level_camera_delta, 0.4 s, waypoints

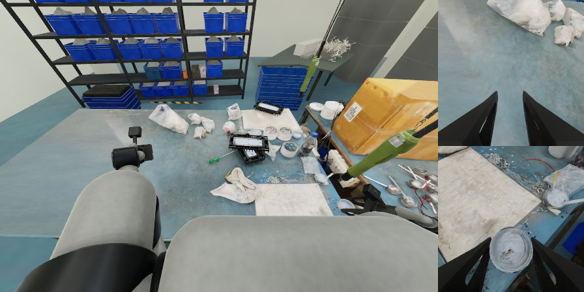R 522 583 227, -49 70 52, 71 -2 70, 59. L -336 486 438, -12 67 73, 99 0 17, 37. Base. Camera 647, 0 72 70, 100 0 0

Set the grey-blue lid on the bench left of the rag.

R444511461500480502489 L500500500500500500501 B500500499
